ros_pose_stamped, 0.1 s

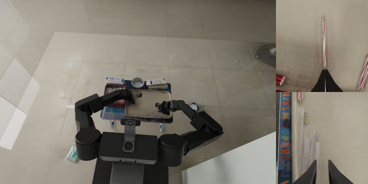R 391 -194 53, 14 51 -85, 99 -3 14, 17. L 441 22 54, 8 -33 -94, -97 -24 0, 1. Camera -180 -43 1248, 52 2 -85, 7 -100 1
right_pose: {position: {x: 0.3912, y: -0.1941, z: 0.0535}, orientation: {x: -0.677, y: -0.682, z: -0.240, w: 0.138}}
right_gripper: {position: 0.0170}
left_pose: {position: {x: 0.4414, y: 0.0222, z: 0.0536}, orientation: {x: 0.776, y: -0.606, z: 0.136, w: 0.106}}
left_gripper: {position: 0.0010}

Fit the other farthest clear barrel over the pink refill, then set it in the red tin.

right_pose: {position: {x: 0.3902, y: -0.2126, z: 0.0524}, orientation: {x: -0.701, y: -0.660, z: -0.218, w: 0.158}}
right_gripper: {position: 0.0185}
left_pose: {position: {x: 0.4414, y: 0.0222, z: 0.0536}, orientation: {x: 0.777, y: -0.606, z: 0.135, w: 0.105}}
left_gripper: {position: 0.0000}
